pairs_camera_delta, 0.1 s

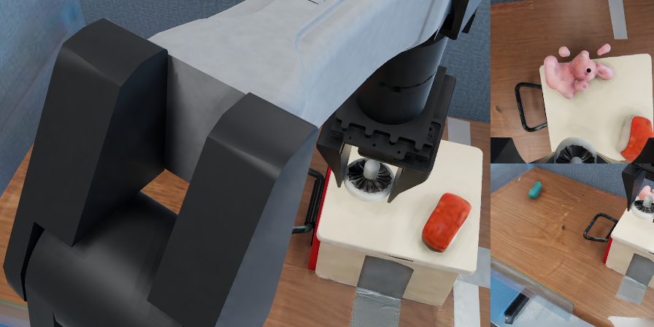R 111 19 563, 9 43 90, 93 29 -23, 43. Camera 610, 0 -59 -81

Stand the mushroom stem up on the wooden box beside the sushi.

position x=-3 y=+21 z=+18 rotation rx=-0.5 ry=-1.9 rz=-0.7 grip=-12
